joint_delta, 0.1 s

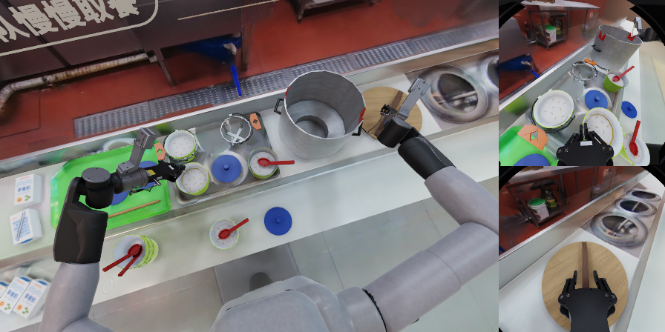R joints -65 101 44 -80 124 4 -48, 495 -681 68, 49 -65 -59, -80 -61 0, 40. L joints -61 54 54 -89 -48 52 -51, 508 138 99, 24 -68 -70, -85 -49 18, 2. Camera 187 4 845, 32 -11 -94, -31 -95 0

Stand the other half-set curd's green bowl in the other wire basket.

R500500500500500500500501 L466460518532465516539498
